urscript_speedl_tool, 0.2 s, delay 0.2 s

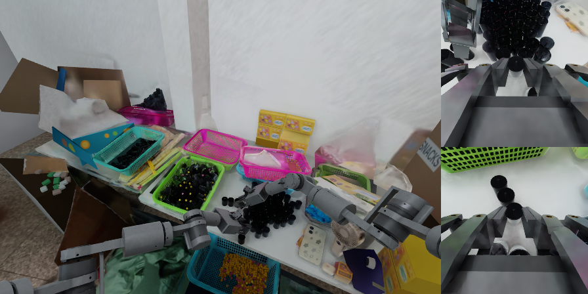R 91 836 653, -49 80 36, 58 0 81, 25. L 110 824 523, 57 72 39, 56 0 -83, 25. Base. Camera 872, 0 61 79, 100 0 0

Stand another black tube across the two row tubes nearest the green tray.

speedl(in_tool([0.000, 0.000, 0.000, 0.00, 0.00, 0.00]), a=5) # right
rq_move(189) # right
speedl(in_tool([0.005, -0.218, -0.115, 0.22, 0.02, -0.31]), a=5) # left
rq_move(185) # left
set_base([0.000, 0.000, 0.00])
